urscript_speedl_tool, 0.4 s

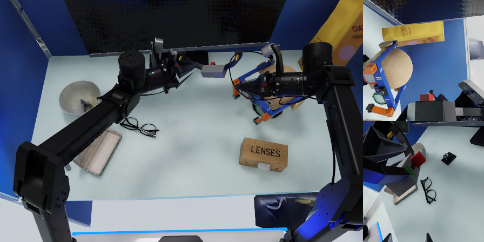R 160 580 409, -88 40 25, 47 64 61, 31. L 36 581 474, 89 12 45, 16 -99 -6, 10. Camera 864, 0 89 46, 100 0 0

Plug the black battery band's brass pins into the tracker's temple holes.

speedl(in_tool([0.001, 0.001, 0.000, 0.00, 0.00, -0.01]), a=5) # right
rq_move(168) # right
speedl(in_tool([-0.089, -0.017, 0.014, -0.65, -0.41, 1.18]), a=5) # left
rq_move(255) # left
